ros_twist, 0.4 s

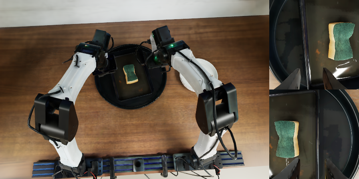R 428 -82 131, 33 24 -91, 18 -96 -19, 30. L 398 106 131, 20 -17 -96, 16 -97 20, 29. Camera -4 13 929, 36 -2 -93, -5 -100 0

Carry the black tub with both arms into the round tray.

right_twist: {linear: {x: 0.002, y: 0.001, z: 0.003}, angular: {x: 0.00, y: -0.01, z: 0.00}}
right_gripper: {position: 0.030}
left_twist: {linear: {x: 0.000, y: 0.000, z: 0.000}, angular: {x: 0.01, y: -0.01, z: 0.01}}
left_gripper: {position: 0.030}
